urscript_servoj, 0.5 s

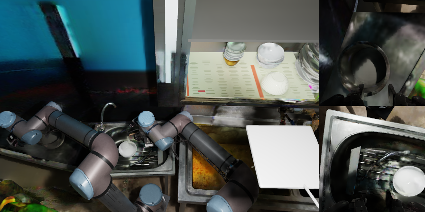R joints 152 -56 58 -103 -94 30, 263 438 151, 15 13 -98, -54 84 3, 35. L joints 170 -66 70 -105 -102 -45, 47 1024 187, 23 16 -96, -79 -55 -28, 44. Camera -303 106 1340, 55 24 -80, 37 -93 -2
servoj([2.6526, -0.9690, 1.0143, -1.7971, -1.6406, 0.5280]) # right
rq_move(152) # right
servoj([2.9639, -1.1458, 1.2148, -1.8341, -1.7757, -0.7926]) # left
rq_move(127) # left

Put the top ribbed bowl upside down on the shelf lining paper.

servoj([2.5816, -0.5635, 0.4175, -1.4589, -1.2755, 0.4039]) # right
rq_move(150) # right
